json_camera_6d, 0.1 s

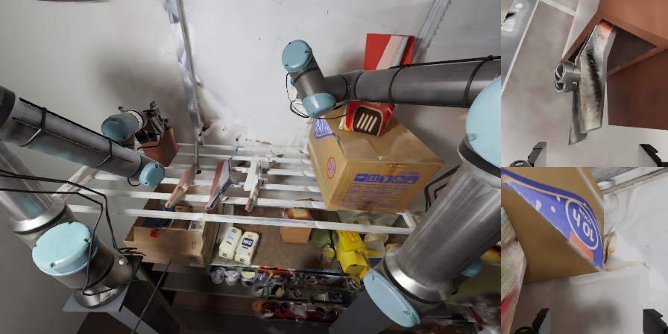R 257 -298 797, 46 -5 89, -85 -30 42, 88. L -454 -227 888, -19 -38 91, -94 34 -6, 87. Camera 679, -1 -76 -65
{"right": {"position": [0.257, -0.298, 0.797], "rotation": [-0.248, 0.951, 0.183, -0.853, -0.304, 0.424], "gripper": 0.088}, "left": {"position": [-0.454, -0.227, 0.888], "rotation": [0.288, 0.861, 0.420, -0.938, 0.341, -0.055], "gripper": 0.087}}

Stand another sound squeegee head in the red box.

{"right": {"position": [0.176, -0.231, 0.817], "rotation": [-0.221, 0.973, 0.069, -0.856, -0.227, 0.465], "gripper": 0.088}, "left": {"position": [-0.455, -0.227, 0.888], "rotation": [0.288, 0.860, 0.420, -0.938, 0.341, -0.055], "gripper": 0.087}}
